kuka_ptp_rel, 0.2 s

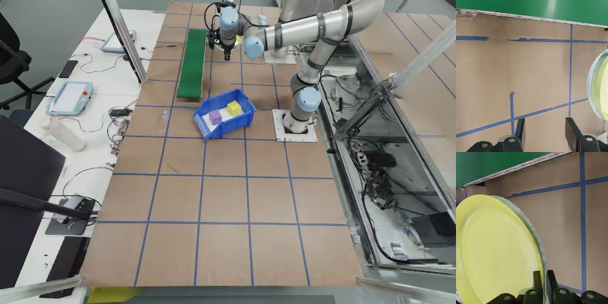R joints 60 -95 123 -98 -54 -34, 426 -284 197, 4 64 -77, -5 -77 -64, 9. L joints -91 -85 -111 -73 58 1, 434 86 282, -1 -53 -84, -1 -84 54, 45. Camera 455 1073 917, -4 -48 -88, -100 0 4

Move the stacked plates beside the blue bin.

R: PTP_REL {A1 5.38, A2 -0.08, A3 0.43, A4 -3.72, A5 1.04, A6 5.49}
R: GRIP(0.0)
L: PTP_REL {A1 -0.07, A2 -0.01, A3 -1.89, A4 2.30, A5 -2.27, A6 -0.50}
L: GRIP(44.3)
